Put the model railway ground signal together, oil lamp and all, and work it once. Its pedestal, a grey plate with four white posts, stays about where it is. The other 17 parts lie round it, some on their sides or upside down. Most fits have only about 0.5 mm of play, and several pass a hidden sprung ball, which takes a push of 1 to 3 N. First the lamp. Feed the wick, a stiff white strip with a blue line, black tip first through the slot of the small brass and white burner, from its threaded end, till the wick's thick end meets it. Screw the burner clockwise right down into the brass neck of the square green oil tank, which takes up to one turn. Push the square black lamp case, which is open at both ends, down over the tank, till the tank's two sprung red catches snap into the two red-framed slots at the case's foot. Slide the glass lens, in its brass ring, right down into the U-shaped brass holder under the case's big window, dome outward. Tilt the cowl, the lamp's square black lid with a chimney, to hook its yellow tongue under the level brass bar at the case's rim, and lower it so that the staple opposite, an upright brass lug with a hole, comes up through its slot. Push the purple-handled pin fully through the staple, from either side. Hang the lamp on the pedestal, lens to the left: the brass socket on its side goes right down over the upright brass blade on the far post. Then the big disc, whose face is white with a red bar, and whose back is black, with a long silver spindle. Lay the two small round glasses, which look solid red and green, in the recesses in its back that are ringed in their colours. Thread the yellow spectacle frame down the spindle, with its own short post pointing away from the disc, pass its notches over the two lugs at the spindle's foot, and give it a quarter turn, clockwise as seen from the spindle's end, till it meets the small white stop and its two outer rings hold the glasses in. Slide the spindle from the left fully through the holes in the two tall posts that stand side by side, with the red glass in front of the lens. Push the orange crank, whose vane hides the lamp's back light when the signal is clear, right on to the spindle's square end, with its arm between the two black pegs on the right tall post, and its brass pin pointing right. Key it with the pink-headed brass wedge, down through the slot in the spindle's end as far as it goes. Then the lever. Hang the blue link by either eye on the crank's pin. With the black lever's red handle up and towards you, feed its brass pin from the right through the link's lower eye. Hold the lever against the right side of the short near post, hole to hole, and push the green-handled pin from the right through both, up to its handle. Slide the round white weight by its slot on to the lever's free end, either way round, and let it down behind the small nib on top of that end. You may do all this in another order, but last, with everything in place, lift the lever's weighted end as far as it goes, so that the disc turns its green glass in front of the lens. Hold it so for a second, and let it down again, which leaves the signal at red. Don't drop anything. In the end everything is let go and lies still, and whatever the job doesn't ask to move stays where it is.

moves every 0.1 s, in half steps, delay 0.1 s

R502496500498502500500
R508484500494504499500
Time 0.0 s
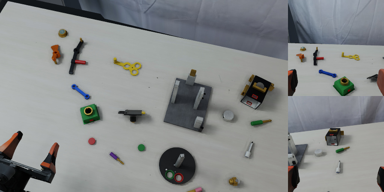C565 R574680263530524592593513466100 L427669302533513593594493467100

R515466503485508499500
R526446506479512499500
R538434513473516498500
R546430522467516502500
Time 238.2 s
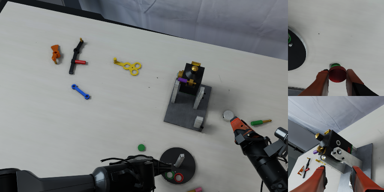C565 R562680315470526592566575500032 L505704286497595532400497502022

L573510488509516502490
L577514486509516502490
L574516482508516500490
L568518482506514501490
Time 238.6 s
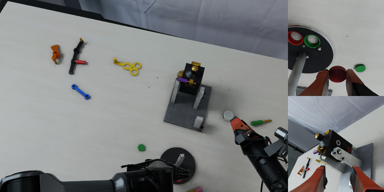C565 R562680315470526592566575500032 L520705282503593535401499511022

L546514487507510502490
L535520490507508502490
L527524491505508503490
L525526492505506503490
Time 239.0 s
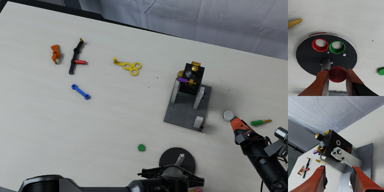C565 R562680315470526592566575500032 L527708279505593537401499516022

L523522494504506501490
L519518495504504501490
L517516496
L517514496504504499490
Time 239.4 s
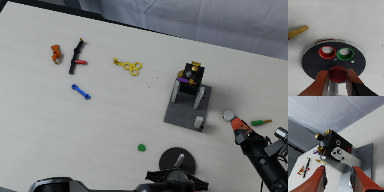C565 R562680315470526592566575500032 L530711278506593537402499518022

L516514496
L516514496
L516514496
L510510500
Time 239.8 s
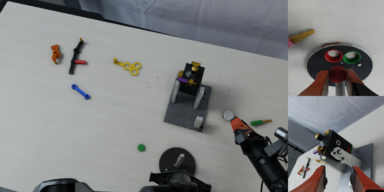C565 R562680315470526592566575500032 L532712277506593537402499519022

L506506501
L504506501
L502506501
L500506502
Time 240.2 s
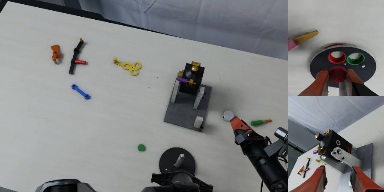C565 R562680315470526592566575500032 L532712277507593537402499519022

L500506502
L500504502
hold
hold
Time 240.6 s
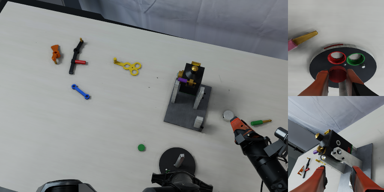C565 R562680315470526592566575500032 L532713277506592538402499519022

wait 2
L500506502
L499512506
L500516508498500500490
L498518509
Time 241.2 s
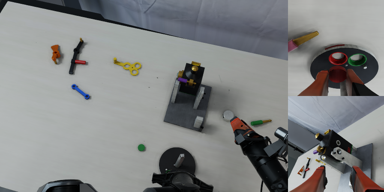C565 R562680315470526592566575500032 L533714277507592538402499520022

L498518507
L496518509497500503490
L494520510
L494520510
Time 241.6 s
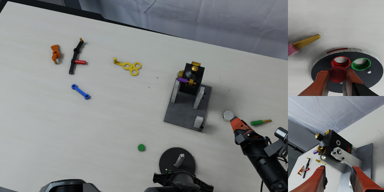C565 R562680315470526592566575500032 L533717278507592538402499520022

L494518508
L493518506
L493514504
L493510504
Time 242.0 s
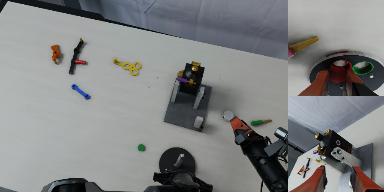C565 R562680315470526592566575500032 L534719278507592537402499521022

L491506504
L491506504
L491506504
L495502503
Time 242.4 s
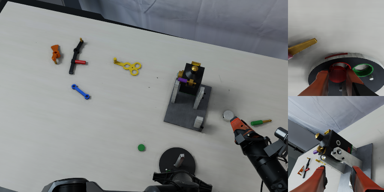C565 R562680315470526592566575500032 L533719279507593537402499520022

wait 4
L500502500
hold
L498504500
L498504499
L500506498
L500506498
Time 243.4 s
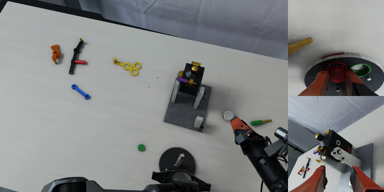C565 R562680315470526592566575500032 L532720279506593537402498520022

L501508498
L502508500
L502508500
L500506500
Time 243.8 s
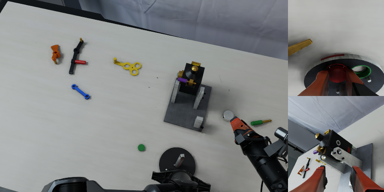C565 R562680315470526592566575500032 L532720279506593537402498520022

L500506500
L502506500
L500506498
L500506500
L500500500
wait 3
L500500498
L501500496
L501500494
L500500492
L500500490
L500500490
L500498492
L498500492
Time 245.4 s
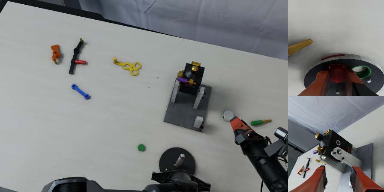C565 R562680315470526592566575500032 L532720279506593537402499519022

L498500492
L500498492
L498500492494502501490
L499500494491502504490
L499502496487502505490
L499502496484500504490
L500502498488500503490
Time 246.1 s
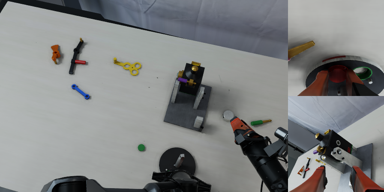C565 R562680315470526592566575500032 L533720278506595532402500521022

L498502499493500504490
hold
hold
hold
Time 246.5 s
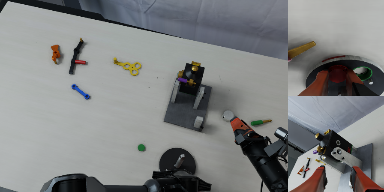C565 R562680315470526592566575500032 L533720278506595530402500521022

hold
hold
hold
hold
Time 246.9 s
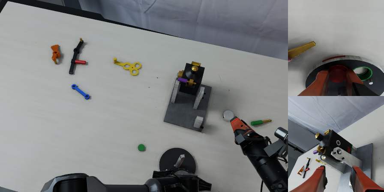C565 R562680315470526592566575500032 L533720278505595529402499521022

hold
L500500502501500498514
L504498501503502497514
L504498501503502497511
L503498503
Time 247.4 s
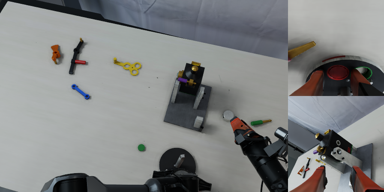C565 R562680315470526592566575500032 L533720278505595529402499521034

L502486500
L501474496
L500458490
L499442486
L501418485502500493500
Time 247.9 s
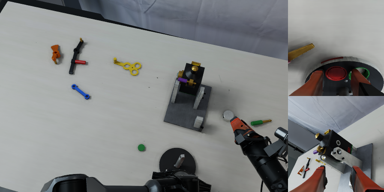C565 R562680315470526592566575500032 L531718277503595529402497521034

L505402486502500489500
L511384493502500483500
L512372499503500479500
L515358513504498472500
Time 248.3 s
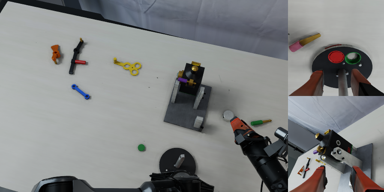C565 R562680315470526592566575500032 L532702275509595529402503520034

L518348524506496464500
L505350544505492462500
L490354562505488462500
L472390573503486470500
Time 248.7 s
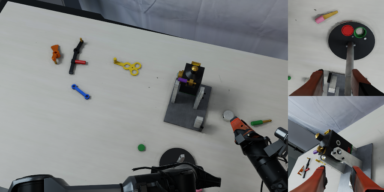C565 R562680315470526592566575500032 L533680281523592531403519516034

L461424575503484479500
L452450575503484485500
L449484568501484494500
L447504560498486499500
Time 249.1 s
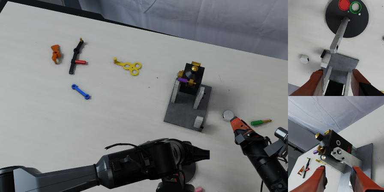C565 R562680315470526592566575500032 L524676292523592532403522506034

L446518556496486501500
L466508539500490498500
L472518527499494502500
L472532521498494507500
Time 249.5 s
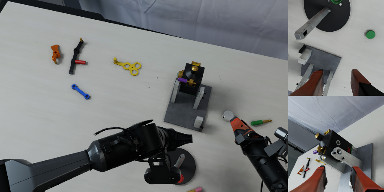C565 R562680315470526592566575500032 L517682298516594529401517499034

L466548521496494509500
L474540521498494507500
L475548516496496509500
L472556513495496512500
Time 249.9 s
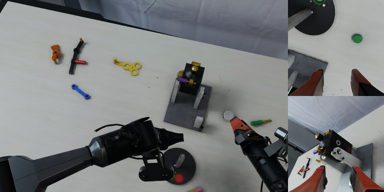C565 R562680315470526592566575500032 L511691300507596525400509495034

L468562512493496514500
L476548512496498509500
L484542512499498504500
L491536513500498502500
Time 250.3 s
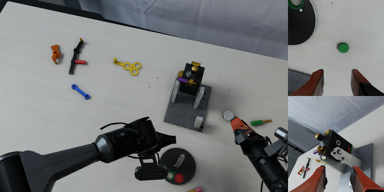C565 R562680315470526592566575500032 L507700300499598521400500493034

L495534514
L495528514502498500500
L497522515
L497516515504500499500
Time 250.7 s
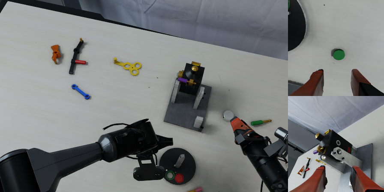C565 R562680315470526592566575500032 L505706300497598520400498493034

L499514513
L499512513504500499500
L497512515
L497512515504498499500
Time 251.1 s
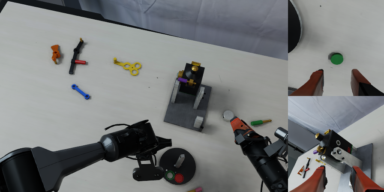C565 R562680315470526592566575500032 L504709300496598519400497493034

L499508515
L501502514
L501498514
L501496514505500497500
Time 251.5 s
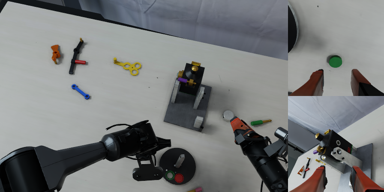C565 R562680315470526592566575500032 L504710300495598518400496493034

L501494514505500497500
L500494510
L500494508
L501496504
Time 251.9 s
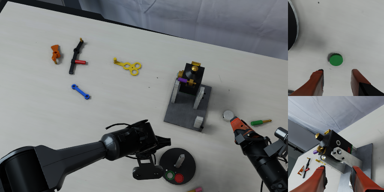C565 R562680315470526592566575500032 L504710301496598519400497492034

L500494502
L502496501
L500496500
L502496500
L502496500
hold
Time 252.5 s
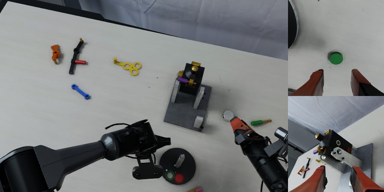C565 R562680315470526592566575500032 L504710302496598520400498492034

hold
L500504502500500500509
L500512502500500500509
L501516504
L499520504
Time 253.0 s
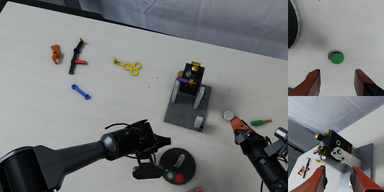C565 R562680315470526592566575500032 L505710302497598521400499493042

L497524505
L497526505
L497530505
L497530505
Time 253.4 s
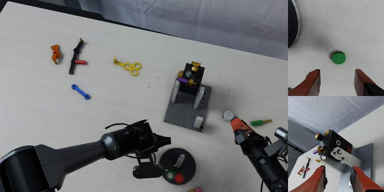C565 R562680315470526592566575500032 L505712303498598521400499493042

L497530503
L495530503
L495530503
L497528503
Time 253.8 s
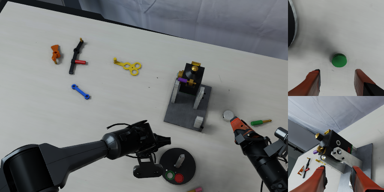C565 R562680315470526592566575500032 L505715304498598521400499493042

L497528503
L497530503
L495528503
L495526503
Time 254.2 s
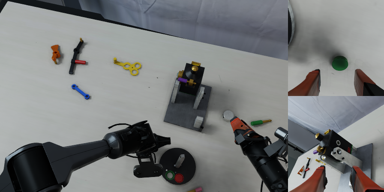C565 R562680315470526592566575500032 L505717304498598521400499493042

L496522501
L496522499
L496520499
L496520499
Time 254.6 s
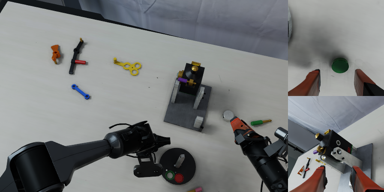C565 R562680315470526592566575500032 L505718304498598521400499492042

L496522499
L495522497
L493522498
L493520498
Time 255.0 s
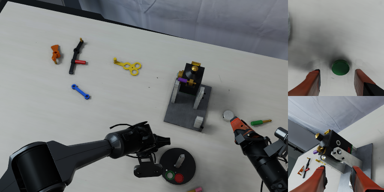C565 R562680315470526592566575500032 L505720304498598521400499492042

L495520497
L496520499
L496522499
L495522497
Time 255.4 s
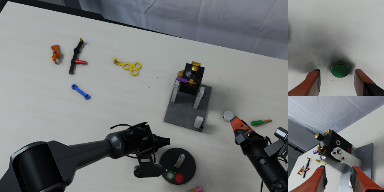C565 R562680315470526592566575500032 L505720305498598521400499492042

L495522497
L495518497
L495516497
L495514497
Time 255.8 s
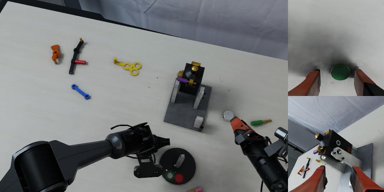C565 R562680315470526592566575500032 L505721305498598521400499492042

L495514497
L495514497
L496512499
L498508499
L500500500
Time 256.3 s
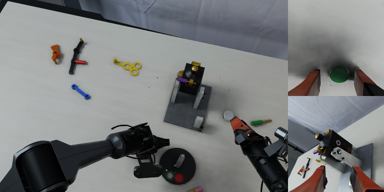C565 R562680315470526592566575500032 L505722304497598521400499492042

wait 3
L500496500
L500492498500502500500
L500492498
L500494498
L500494498
L500494498
L500494498
L500492498
L500494498
L500494498
L500494498
L500494498
L500496500
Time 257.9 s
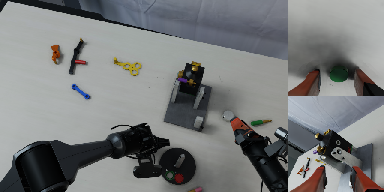C565 R562680315470526592566575500032 L505722304497598521400498493042

hold
L500500500500500498460
L500500500500500500460
L500500500500500500473
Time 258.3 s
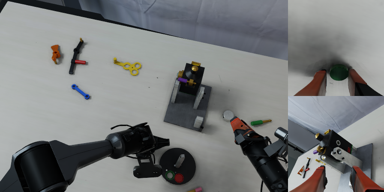C565 R562680315470526592566575500032 L505721304497598521400499493022

L500502500500500500479
L500502500500500500479
L500502500500500500479
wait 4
L502488500
L502476501
L502460500
L504444499
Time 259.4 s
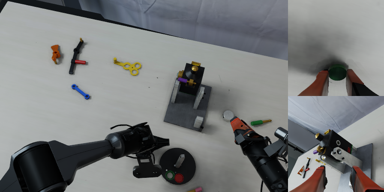C565 R562680315470526592566575500032 L504718304496598521400498493022

L497434486
L489428472499500502490
L472444453498502509490
L460460438499502513490
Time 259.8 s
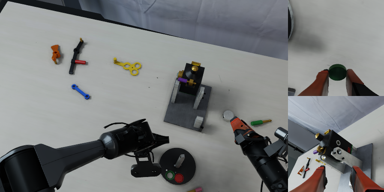C565 R562680315470526592566575500032 L503709302495598522400497494022

L461476440498502511490
L450490440499500515490
L445498441502502516490
L437500437504502516490
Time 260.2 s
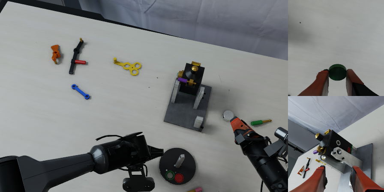C565 R562680315470526592566575500032 L495706291489597521401490496022

L457500457503500512490
L501496463510498508490
L540494461517498504490
L540494470515500503490
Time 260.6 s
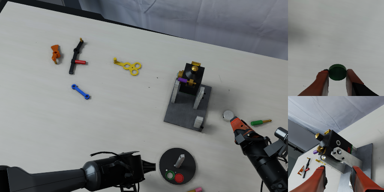C565 R562680315470526592566575500032 L494706282485595527401486497022

L552498485512498499490
L565500499511496495490
L581500505510494491490
L558502502507496494490
